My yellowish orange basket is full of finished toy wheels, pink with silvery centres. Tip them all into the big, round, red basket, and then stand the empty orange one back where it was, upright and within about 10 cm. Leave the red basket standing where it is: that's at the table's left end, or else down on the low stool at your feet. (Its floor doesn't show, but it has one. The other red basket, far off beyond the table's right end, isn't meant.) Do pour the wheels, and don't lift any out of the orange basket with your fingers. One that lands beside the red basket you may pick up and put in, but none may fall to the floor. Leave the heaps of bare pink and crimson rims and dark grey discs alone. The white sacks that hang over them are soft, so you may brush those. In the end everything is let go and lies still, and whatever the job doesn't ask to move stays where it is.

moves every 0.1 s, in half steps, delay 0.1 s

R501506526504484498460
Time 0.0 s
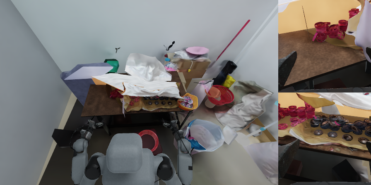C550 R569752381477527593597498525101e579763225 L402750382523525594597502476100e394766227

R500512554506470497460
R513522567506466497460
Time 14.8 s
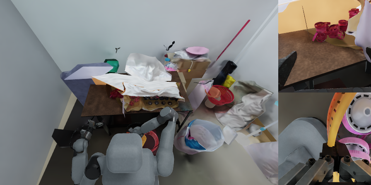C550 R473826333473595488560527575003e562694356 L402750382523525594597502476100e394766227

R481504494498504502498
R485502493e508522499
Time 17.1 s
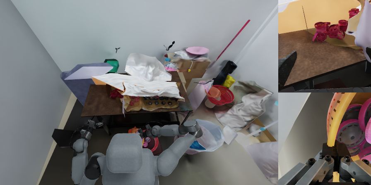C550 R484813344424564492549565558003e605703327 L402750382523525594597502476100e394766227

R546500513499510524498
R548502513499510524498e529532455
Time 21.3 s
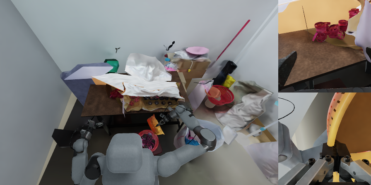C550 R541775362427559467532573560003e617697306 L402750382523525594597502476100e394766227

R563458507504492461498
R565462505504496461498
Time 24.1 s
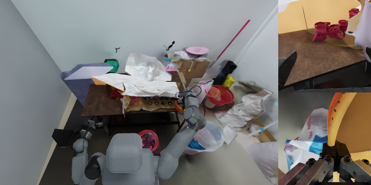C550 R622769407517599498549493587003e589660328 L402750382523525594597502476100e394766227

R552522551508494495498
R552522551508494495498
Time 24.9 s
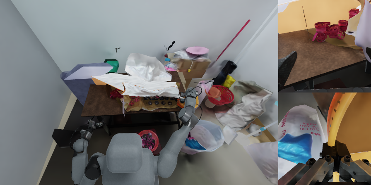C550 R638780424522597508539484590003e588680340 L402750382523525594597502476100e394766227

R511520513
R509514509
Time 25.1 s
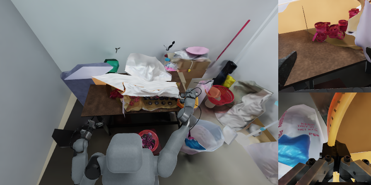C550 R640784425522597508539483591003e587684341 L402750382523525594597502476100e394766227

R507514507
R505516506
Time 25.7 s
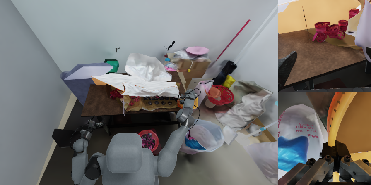C550 R641788426522597508539483591003e587689343 L402750382523525594597502476100e394766227

R503510506
R502506504
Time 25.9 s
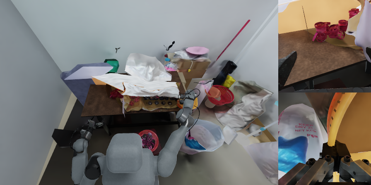C550 R641790426523597509538483591003e587690343 L402750382523525594597502476100e394766227

R506502501
R504500500
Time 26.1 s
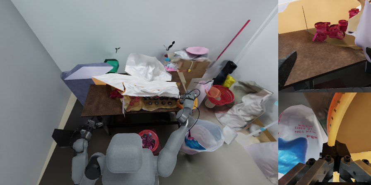C550 R641790427522597509539483591003e587691343 L402750382523525594597502476100e394766227

hold
hold
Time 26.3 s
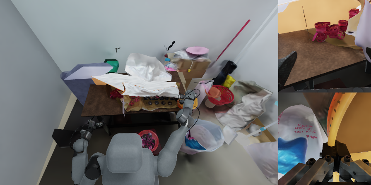C550 R641790427522597509539483591003e587691343 L402750382523525594597502476100e394766227

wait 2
R502500500500500500527
R502500500500500500527
R502500500500500500520
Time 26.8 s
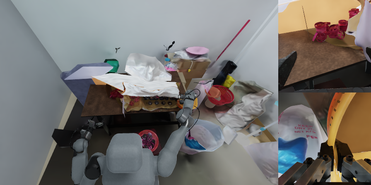C550 R641790427522597509539483591015e587691343 L402750382523525594597502476100e394766227

R502500500500500500506
hold
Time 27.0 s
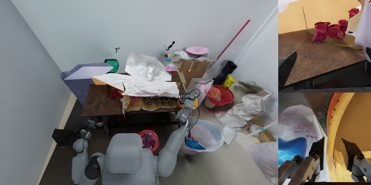C550 R641790427522597509539483590027e587691343 L402750382523525594597502476100e394766227

hold
hold
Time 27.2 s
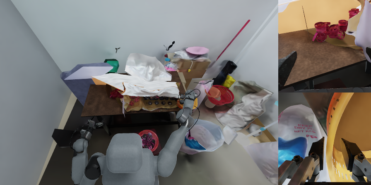C550 R641790427523597509539483590028e587691343 L402750382523525594597502476100e394766227

R496488498
R494476499
R490450499
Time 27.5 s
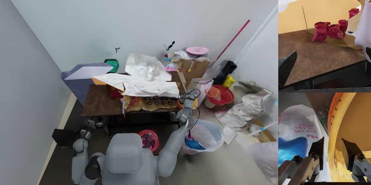C550 R641789426522597509539483591028e588690342 L402750382523525594597502476100e394766227

R485436495
R483428496
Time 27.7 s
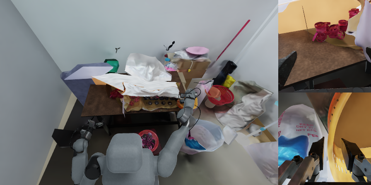C550 R640784426523597509539483591028e588686341 L402750382523525594597502476100e394766227

R481428494
R483436496
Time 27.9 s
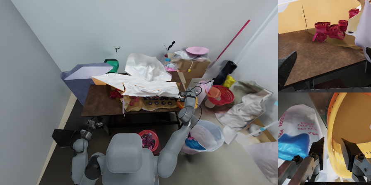C550 R638777425522597509539483591028e588680339 L402750382523525594597502476100e394766227

R486444497
R492470499
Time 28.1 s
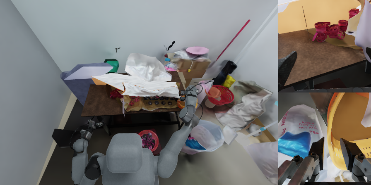C550 R637771424522597509539483590028e588676338 L402750382523525594597502476100e394766227

R496488502e507496493
Re508502495
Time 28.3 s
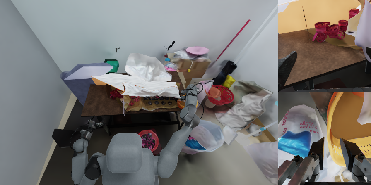C550 R637768424523597509539483590028e588674337 L402750382523525594597502476100e394766227

R494500503
hold
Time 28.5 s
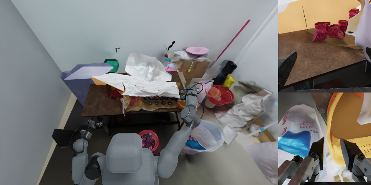C550 R636768425522597509539483591028e589674336 L402750382523525594597502476100e394766227

hold
hold
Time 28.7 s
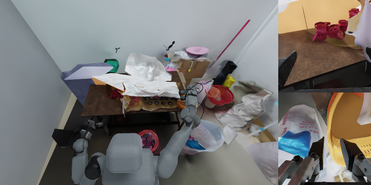C550 R636768424522597509539483591028e589674336 L402750382523525594597502476100e394766227

hold
hold
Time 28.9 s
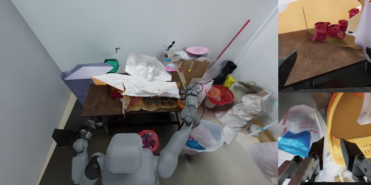C550 R636768424522597509539483590028e589674336 L402750382523525594597502476100e394766227

hold
hold
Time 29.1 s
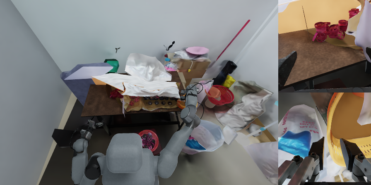C550 R636768424522597509539483591028e589674336 L402750382523525594597502476100e394766227

hold
hold
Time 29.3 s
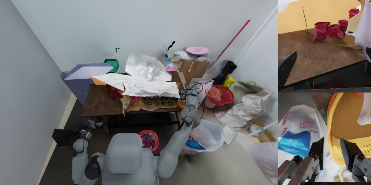C550 R636768424522597509539483591028e589674336 L402750382523525594597502476100e394766227

hold
hold
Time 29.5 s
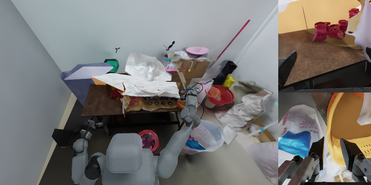C550 R636768425522597509539483591028e589674336 L402750382523525594597502476100e394766227

hold
hold
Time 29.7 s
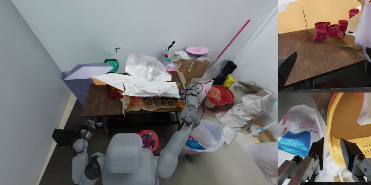C550 R636768425522597509539483591028e589674336 L402750382523525594597502476100e394766227

done
